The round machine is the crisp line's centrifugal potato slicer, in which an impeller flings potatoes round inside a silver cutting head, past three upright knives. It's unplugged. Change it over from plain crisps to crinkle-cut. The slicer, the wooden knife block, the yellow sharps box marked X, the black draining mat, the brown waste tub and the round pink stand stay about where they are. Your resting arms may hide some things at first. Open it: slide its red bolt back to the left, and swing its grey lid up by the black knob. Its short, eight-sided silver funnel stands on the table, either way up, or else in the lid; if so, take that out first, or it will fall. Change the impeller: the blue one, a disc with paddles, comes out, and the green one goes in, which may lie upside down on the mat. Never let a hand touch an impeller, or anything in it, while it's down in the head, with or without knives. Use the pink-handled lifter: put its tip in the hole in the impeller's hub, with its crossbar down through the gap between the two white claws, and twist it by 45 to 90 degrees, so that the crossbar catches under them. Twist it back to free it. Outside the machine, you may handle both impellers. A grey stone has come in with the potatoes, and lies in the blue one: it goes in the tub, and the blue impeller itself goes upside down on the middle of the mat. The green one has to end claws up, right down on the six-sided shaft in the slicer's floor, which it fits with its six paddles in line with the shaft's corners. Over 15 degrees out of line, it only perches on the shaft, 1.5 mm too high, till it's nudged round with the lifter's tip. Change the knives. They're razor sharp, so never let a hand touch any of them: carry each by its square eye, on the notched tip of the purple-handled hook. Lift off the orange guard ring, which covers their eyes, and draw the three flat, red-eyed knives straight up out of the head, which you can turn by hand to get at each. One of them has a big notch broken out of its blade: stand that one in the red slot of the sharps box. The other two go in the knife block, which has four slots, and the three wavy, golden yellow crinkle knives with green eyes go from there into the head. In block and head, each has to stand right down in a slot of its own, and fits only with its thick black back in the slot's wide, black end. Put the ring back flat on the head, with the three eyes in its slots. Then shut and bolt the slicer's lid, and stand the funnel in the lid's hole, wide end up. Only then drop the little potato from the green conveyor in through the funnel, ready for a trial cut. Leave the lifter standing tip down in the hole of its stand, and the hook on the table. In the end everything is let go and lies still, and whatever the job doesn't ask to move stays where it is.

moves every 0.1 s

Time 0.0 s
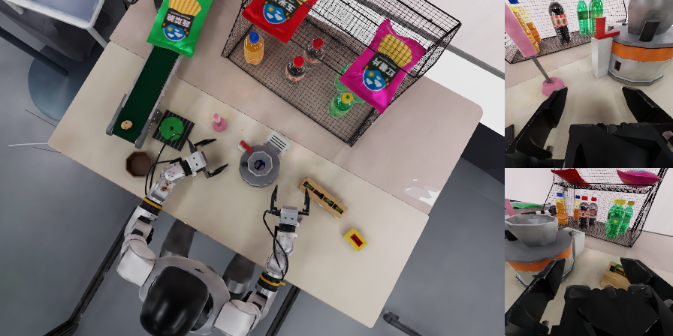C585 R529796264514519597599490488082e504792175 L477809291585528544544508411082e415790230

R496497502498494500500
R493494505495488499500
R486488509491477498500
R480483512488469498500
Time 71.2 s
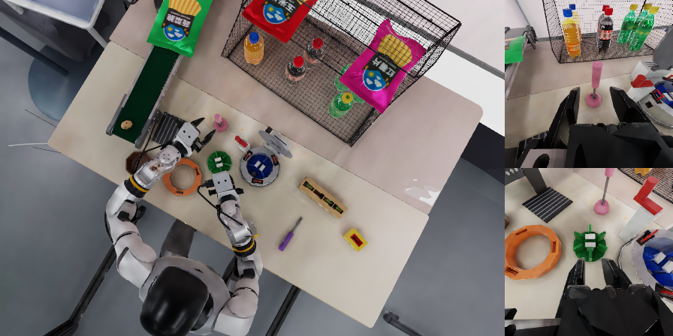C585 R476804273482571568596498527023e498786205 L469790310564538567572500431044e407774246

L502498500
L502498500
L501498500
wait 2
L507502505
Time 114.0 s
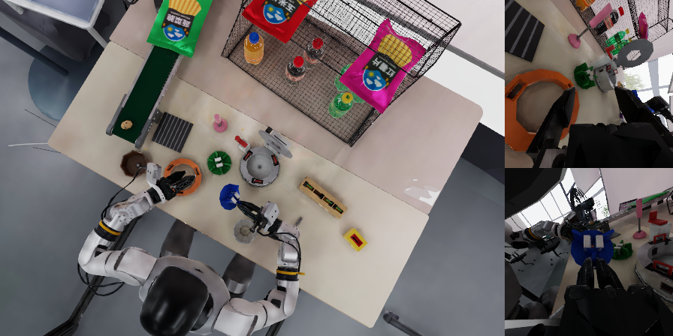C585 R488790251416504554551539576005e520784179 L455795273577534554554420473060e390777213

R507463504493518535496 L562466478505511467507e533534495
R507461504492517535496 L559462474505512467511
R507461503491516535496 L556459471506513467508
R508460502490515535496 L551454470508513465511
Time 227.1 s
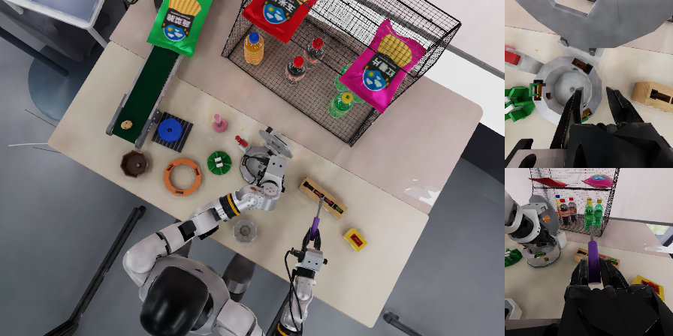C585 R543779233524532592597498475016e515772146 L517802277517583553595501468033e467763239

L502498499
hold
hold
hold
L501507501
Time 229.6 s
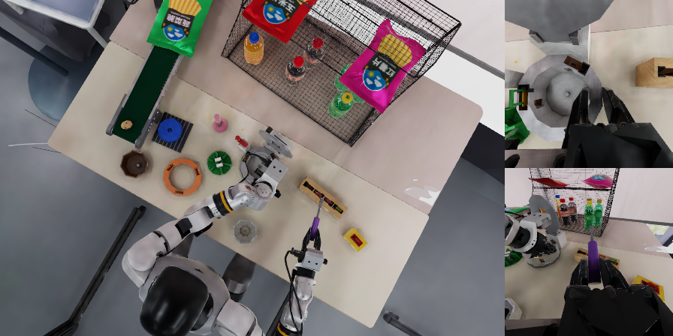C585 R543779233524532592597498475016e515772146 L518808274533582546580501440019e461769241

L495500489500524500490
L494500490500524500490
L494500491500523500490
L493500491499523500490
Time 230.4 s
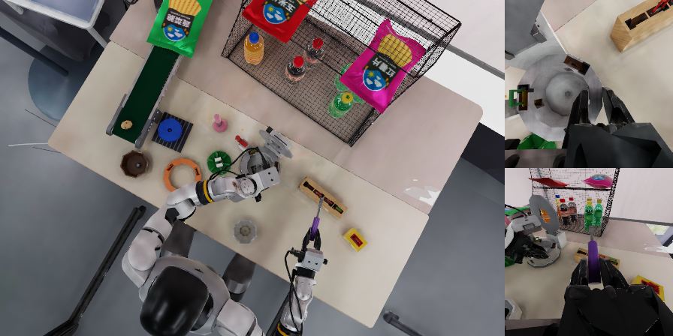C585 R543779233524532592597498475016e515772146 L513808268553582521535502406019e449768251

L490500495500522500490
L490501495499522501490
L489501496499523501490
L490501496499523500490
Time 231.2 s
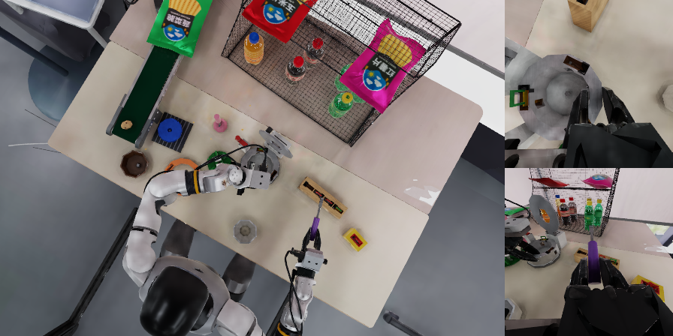C585 R543779233524532592597498475016e515772146 L507808266555583491480503402019e440759259

L493500502498513500490
L493500502498514499490
L494499502498513499490
L496499502498509499490
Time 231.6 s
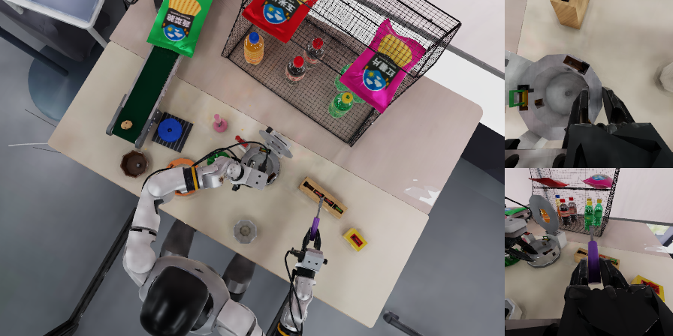C585 R543779233524532592597498475016e515772146 L504808266552583482464502407019e439757259

L496500502498507499490
L498499502499503499490
L499499502
hold
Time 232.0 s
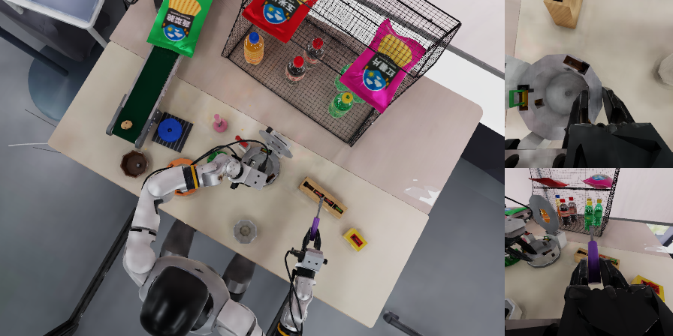C585 R543779233524532592597498475016e515772146 L504808266551583479459502409019e439757260

hold
hold
hold
hold
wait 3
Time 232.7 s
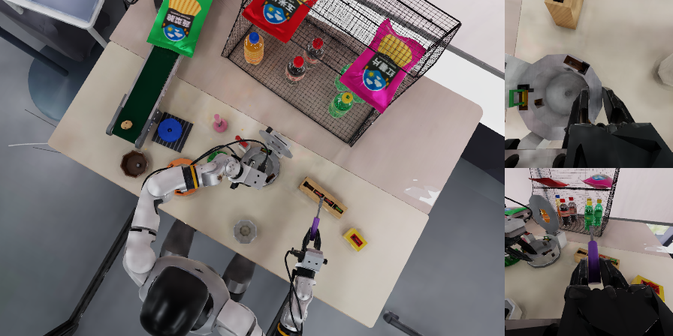C585 R543779233524532592597498475016e515772146 L504808266552583479459502409019e439757260

hold
hold
R503510497498506501490 L500500501500500500515
R505520493496511502490 L500500501500500500515
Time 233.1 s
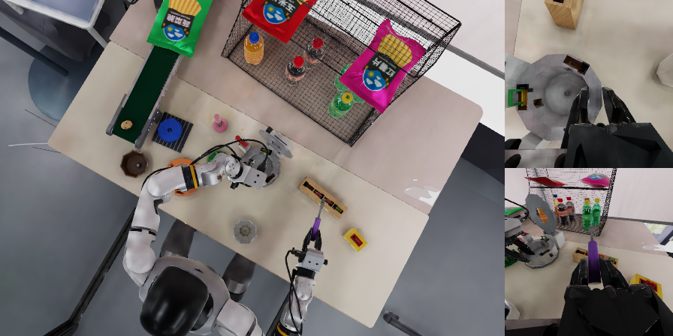C585 R544781232528533590596499471016e514773147 L504808266552583478459501409025e439757260

R507539487491520505490 L497489503500500500512
R510553482487526506490 L494477505
R511554484486526507490 L495479504
R510550488487522506490 L500487500
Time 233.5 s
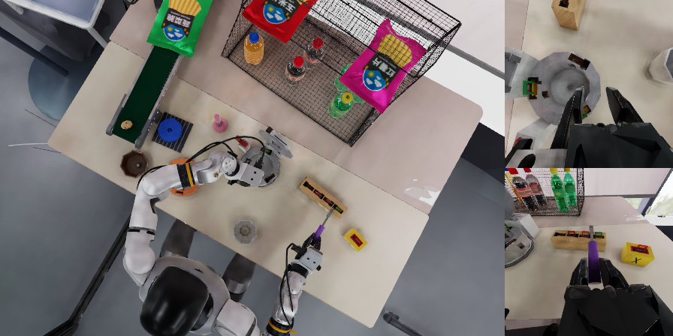C585 R548797227549546574583500444016e509778148 L501803267551583477460500408032e437754261

R508532496492513504490 L503495499
R505518503495505502490 L503496501
R502505505 L503496501
R499503503 L503496501
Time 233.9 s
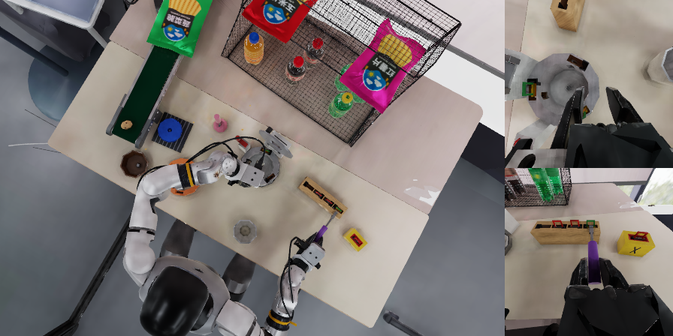C585 R551803227554551567578499437016e509781152 L502803267551583477460500409032e437754261

R497502501 L502497501
R497501502 L501498500
R497501502
R497501502
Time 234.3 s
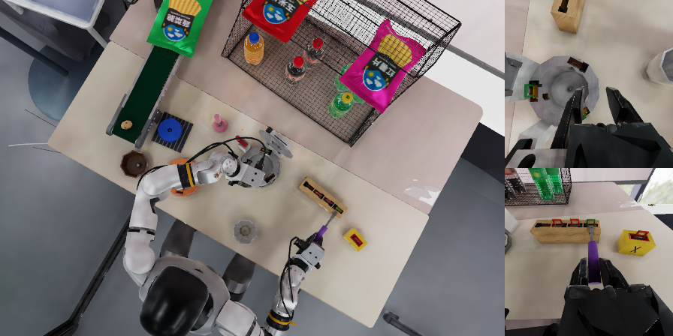C585 R551803227554552566578499438016e509781152 L502802266551583477459500409032e437754261

R498500502
hold
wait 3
R502499502
R505499503
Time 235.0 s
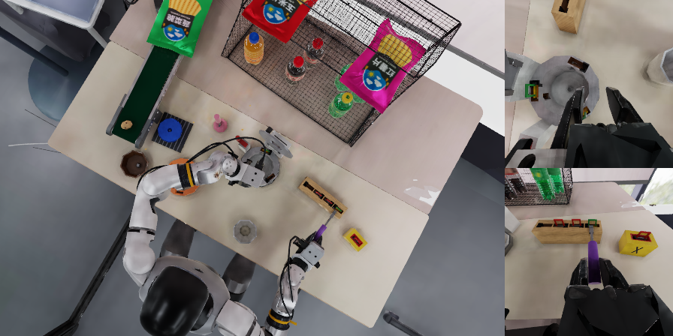C585 R550803228553551567579499438016e509782152 L502802266552583477459500409032e437754261

R505499503
R505501503
R506501504
R505501503
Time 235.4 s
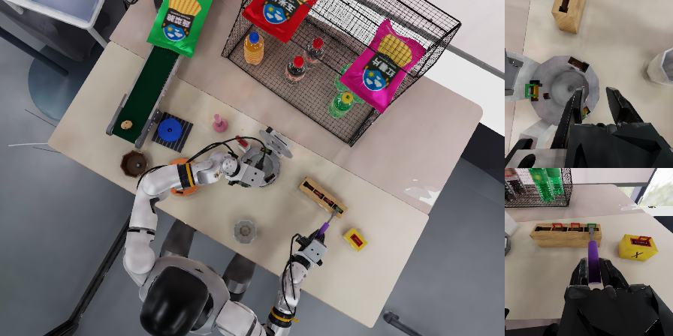C585 R552802229554551567578498438016e511782154 L502802267552583477459500409032e437754261

R503502501
R501502500
hold
hold
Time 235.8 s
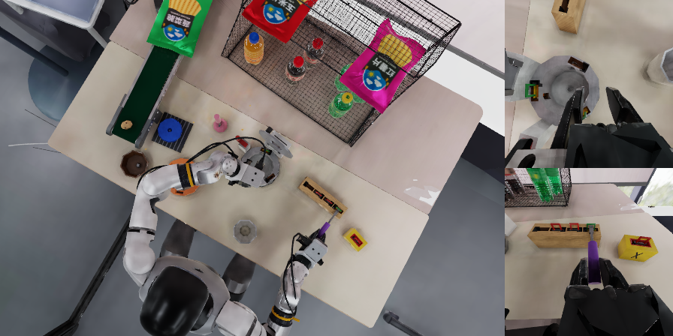C585 R553803229554551566578498438016e511782155 L502802267552583477459500409032e437754261

hold
R501501503
R503500506
R503501505
R501501502
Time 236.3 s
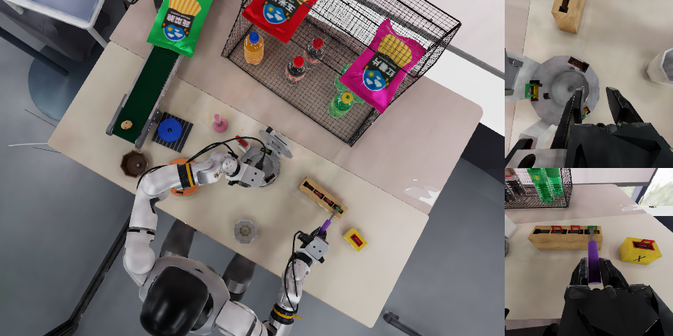C585 R554802231554551567579498438016e512782156 L502802267552583477459500409032e437754261

R500497499
R500491499
R500483500
R501476500
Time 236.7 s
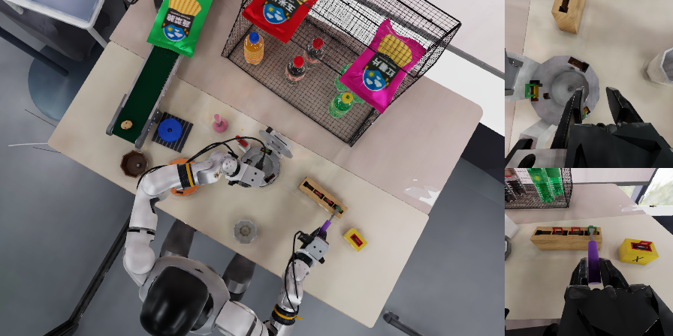C585 R553800231553552566579498438016e513782156 L502802267552583477459500409032e437754261

R500472500
R499470499
R499479499
R500490498
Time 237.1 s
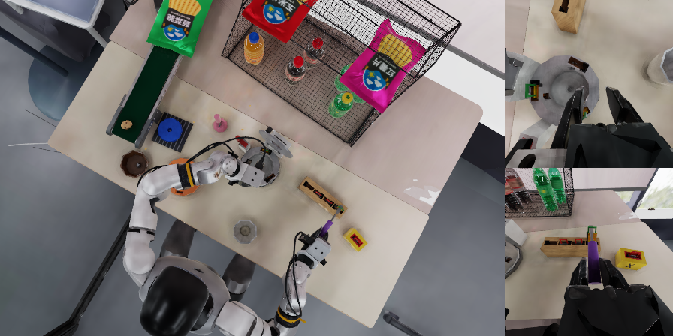C585 R553792231553552567579498439016e516780158 L502802267552583477459500409032e437754261

R501497499
R502497499
R502498499
R502498500
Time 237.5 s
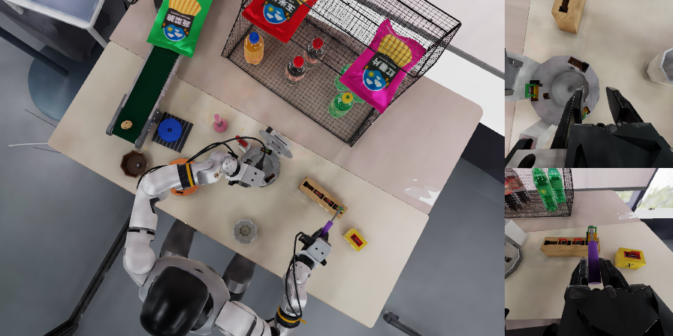C585 R553791231553552567579498438016e516780158 L502802267552583477459500409032e437754261

hold
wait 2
R498497497
R495495494
R490492491500498500490
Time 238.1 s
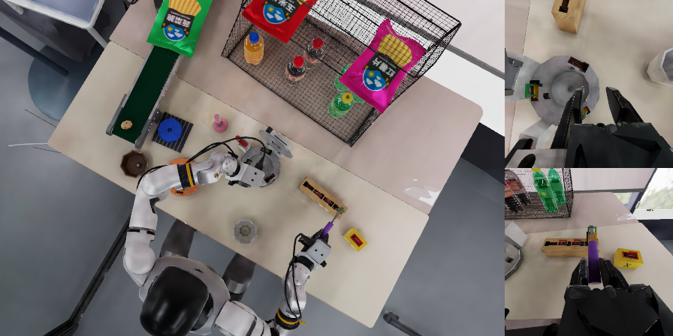C585 R552790230554551567579498438016e516780157 L502802267552583477459500409032e437754261

R486491489500496500490
R484493498500487500490
R484495509500480500490
R485498515500475500490
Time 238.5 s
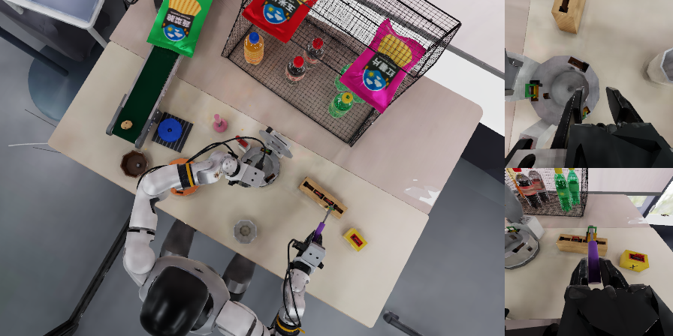C585 R546787230541551575588499453016e517776153 L502802267552583477459500409032e437754261

R489500515500476500490
R488502515499476500490
R487502515499476500490
R487502515500475500490
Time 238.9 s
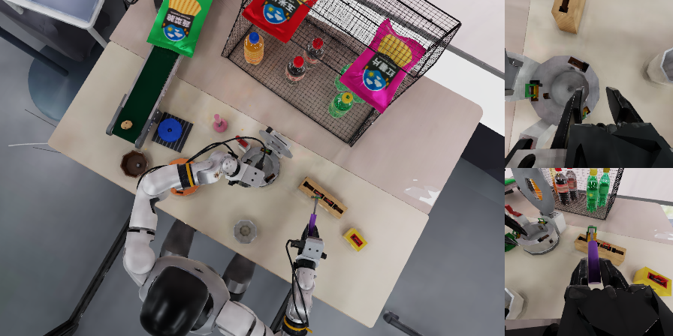C585 R542787236517551584598498482016e522771153 L502802267552583477459500409032e437754261

R487502515500475501490
R488502514499475500490
R487502514499476500490
R488503513499476500490
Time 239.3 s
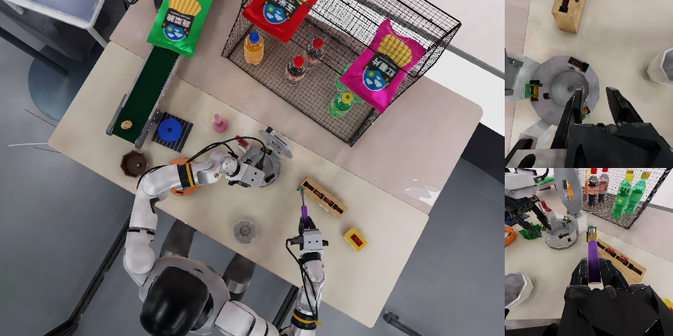C585 R536786241490551586599498513016e527767157 L502802267552583477459500409032e437754261

R488503513499476501490
R488503513499475500490
R488504512499476500490
R488504512498475500490
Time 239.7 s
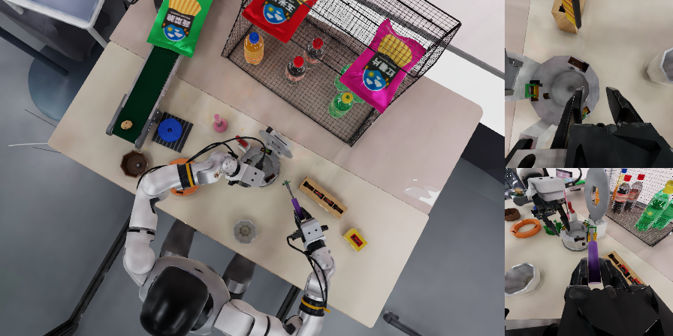C585 R531785247464550579590498543016e531766166 L502802267552583477459500409032e437754261

R488505512498475500490
R488510513498482500490
R487516514497489501490
R490514512498496500490
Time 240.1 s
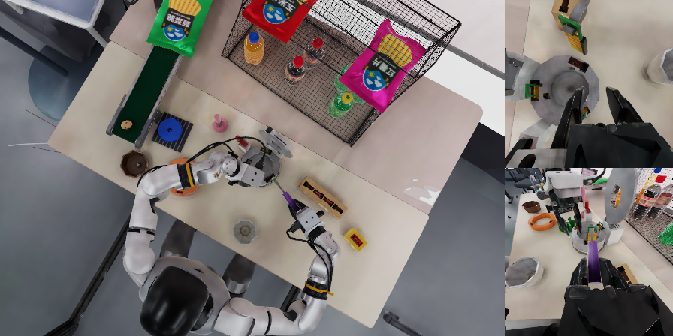C585 R526788252449551569580498561016e533767175 L502802267552583477459500409032e437754261

R492510511
R497505506
R499501504
R501498502
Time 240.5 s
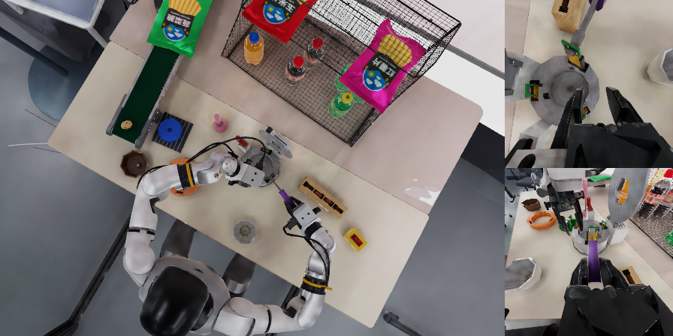C585 R524790253448552568579499561016e533768177 L502802267552583477459500409032e437754261

R501498502
R501498502
R501498502
R501498502
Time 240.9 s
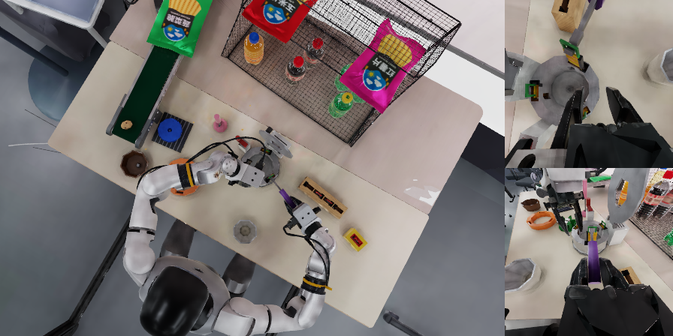C585 R524790254448551568579498561016e533768177 L502802267552583477459500409032e437754261

hold
hold
hold
hold
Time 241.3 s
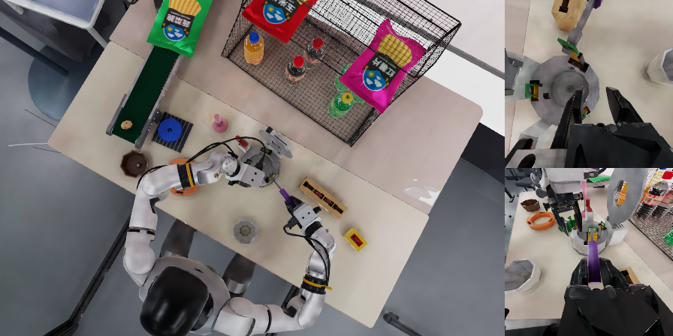C585 R525789254448551569579498561016e533768177 L502802267552583477459500409032e437754261

hold
hold
hold
hold
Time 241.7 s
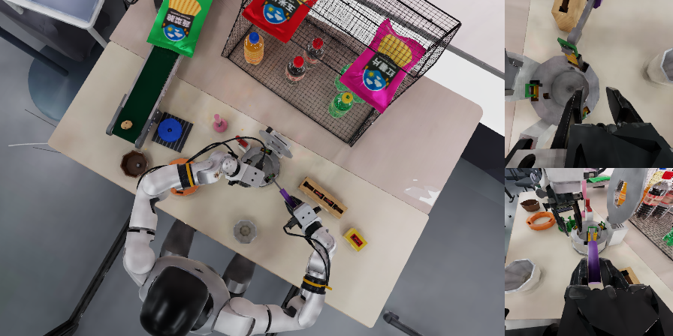C585 R525789254448551569579498561016e533768177 L502802267552583477459500409032e437754261

hold
hold
hold
hold
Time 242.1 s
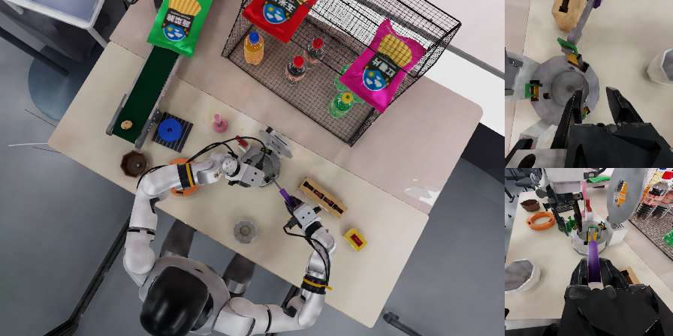C585 R525789254448551569579498561016e533768177 L502802267552583477459500409032e437754261

hold
hold
hold
hold
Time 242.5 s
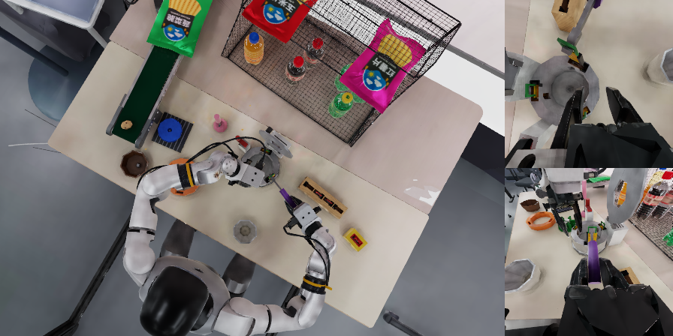C585 R525789254448551569579498561016e533768177 L502802267552583477459500409032e437754261

hold
hold
hold
hold
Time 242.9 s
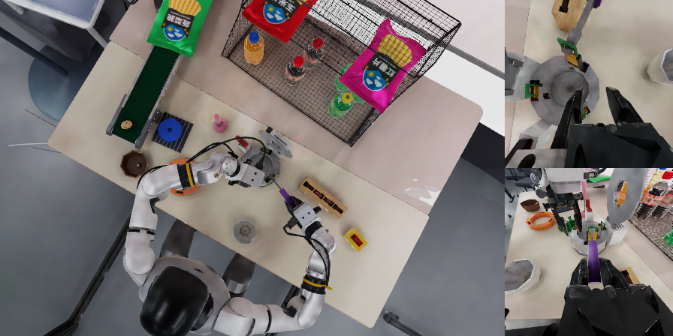C585 R525789254448551569579498561016e533768177 L502802267552583477459500409032e437754261

hold
hold
hold
hold
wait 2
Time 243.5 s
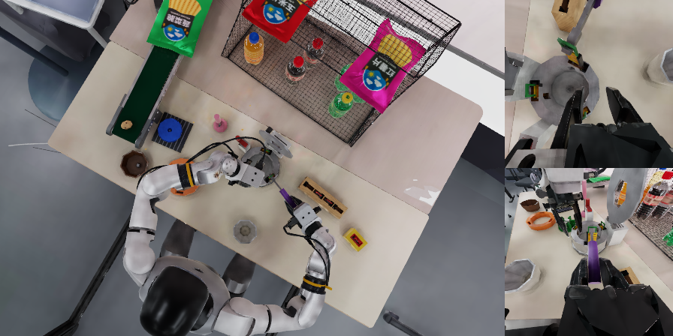C585 R525789254448551569579498561016e533768177 L502802267552583477459500409032e437754261

hold
hold
hold
hold
hold
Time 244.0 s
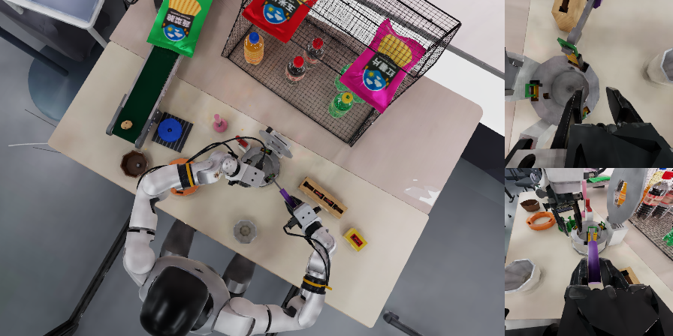C585 R525789254448551569579498561016e533768177 L502802267552583477459500409032e437754261

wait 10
R499500499
R498500499
R498503499
R499505499
R499508499
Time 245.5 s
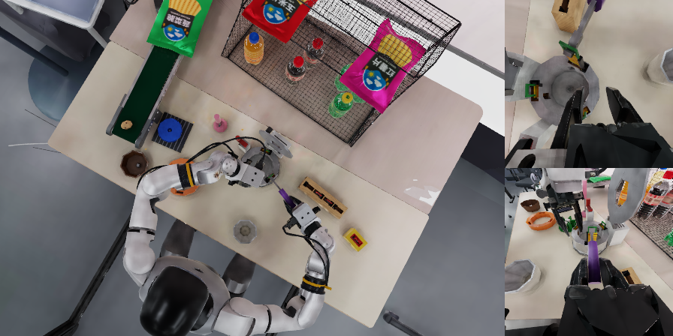C585 R524790254448551569579498561016e532768177 L502802267552583477459500409032e437754261

R500509499
R500509499
R500506499
R500504499
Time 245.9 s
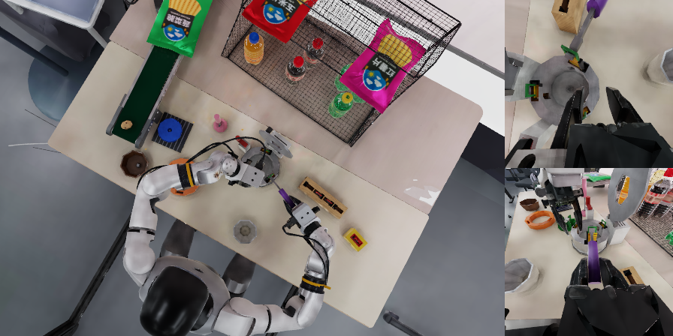C585 R524791254448551569579498561016e532769177 L502802267552583477459500409032e437754261

R500503499
R500503499
R500503499
hold
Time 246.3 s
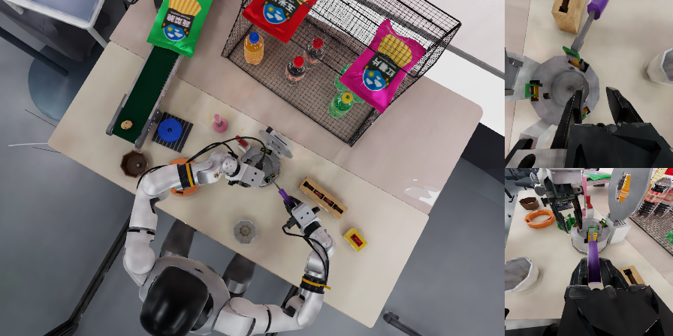C585 R524792254448551569579498561016e532769177 L502802267552583477459500409032e437754261

hold
hold
hold
R500507500
R500514500
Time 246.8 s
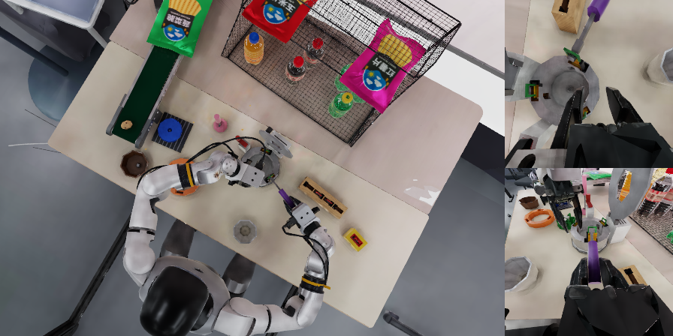C585 R524794254448551569579498561016e532770177 L502802267552583477459500409032e437754261

R500519500
R500518500
R501515500
R501513500
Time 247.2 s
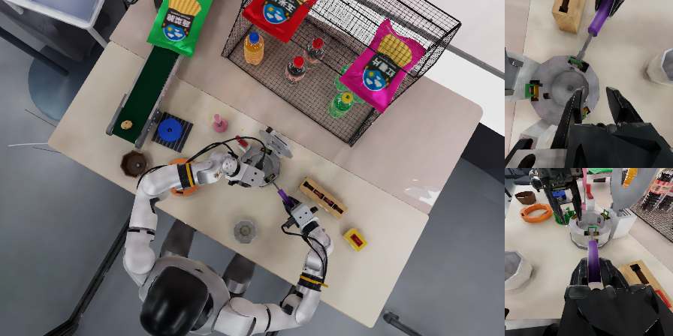C585 R524799254448551569579498561016e530772178 L502802267552583477459500409032e437754261

R501508500
R500504499
hold
hold
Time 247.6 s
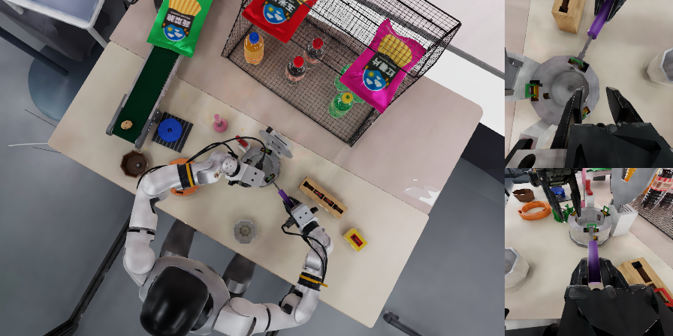C585 R524801254449551569580498561016e530773178 L502802267552583477459500409032e437754261

R503499496
R506499491
R510498487
R512496486
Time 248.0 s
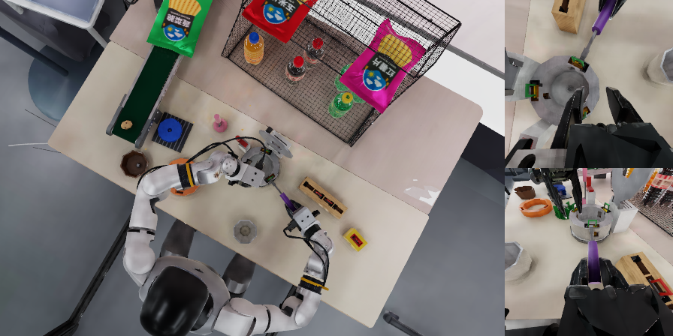C585 R526802251449552568579498561016e530772176 L502802267552583477459500409032e437754261

R509495491
R505495497
R502496500
R502497500
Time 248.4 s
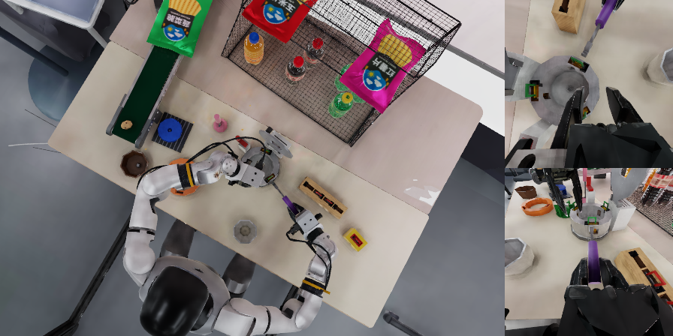C585 R528801249449552568579498561016e530772175 L502802267552583477459500409032e437754261

R502497500
R502497500
R501498500
hold
hold
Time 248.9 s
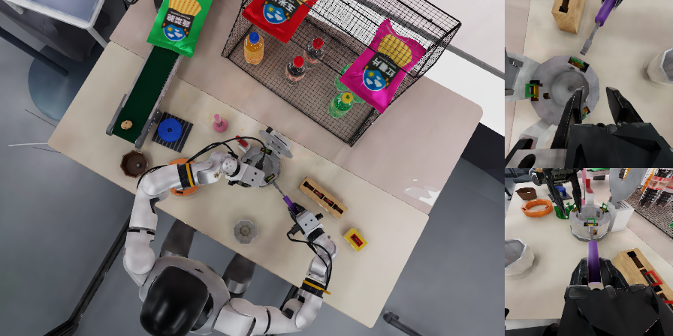C585 R528801249449551569579498561016e530772174 L502802267552583477459500409032e437754261

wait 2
R499502495500506501490
R499503490500512501490
R498505483500524500490
R497503479501532499490
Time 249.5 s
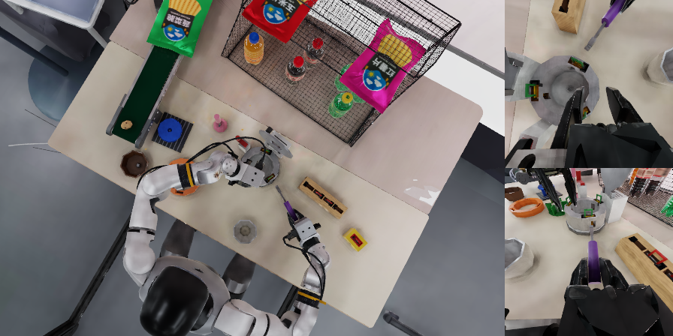C585 R528804243463553576590501544016e527772165 L502802267552583477459500409032e437754261

R496502476502537499490
R497498478503539499490
R498499477503539499490
R498502474502539498490
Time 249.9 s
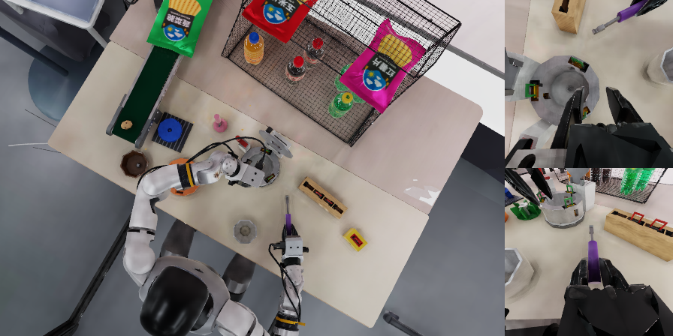C585 R527807233502552585600501497016e515773149 L502802267552583477459500409032e437754261

R498503472502538498490
R498505471501538497490
R495509474500533498490
R493510478500528499490
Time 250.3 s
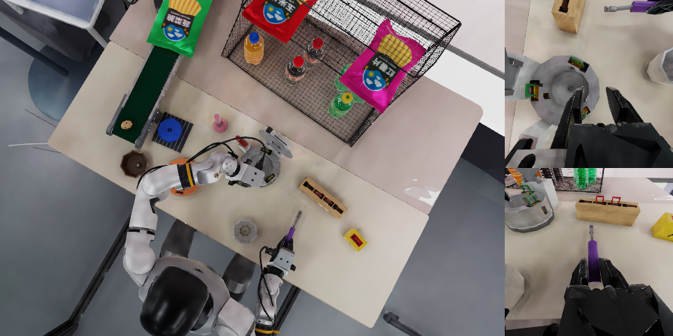C585 R528809223541551576588500453016e499777142 L502802267552583477459500409032e437754261

R494512487499516499490
R493513494500506499490
R494513498
R493512499
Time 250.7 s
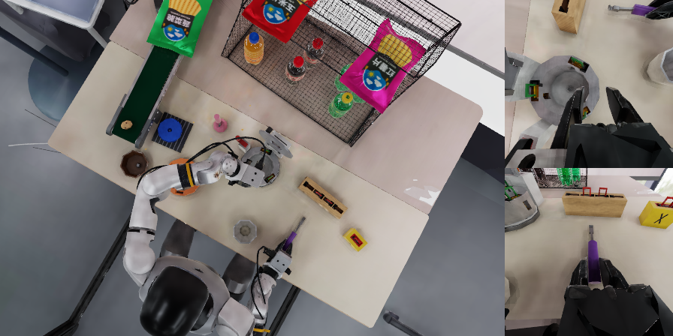C585 R528813221550550571582498443016e494778143 L502802267552583477459500409032e437754261

R493508500
R492504500
R492502500
R492502501
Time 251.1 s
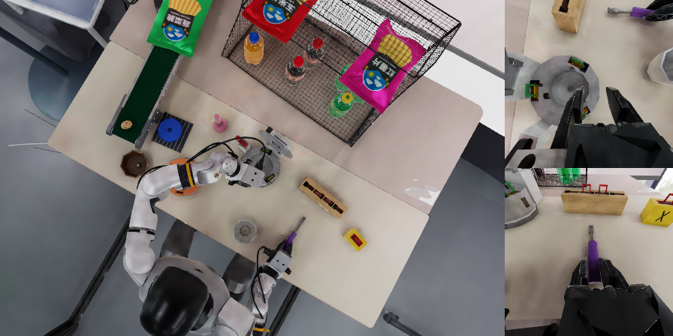C585 R529814221550550571582498443016e494779143 L502802267552583477459500409032e437754261

R492502500
R492502500
R494501500
R496500501
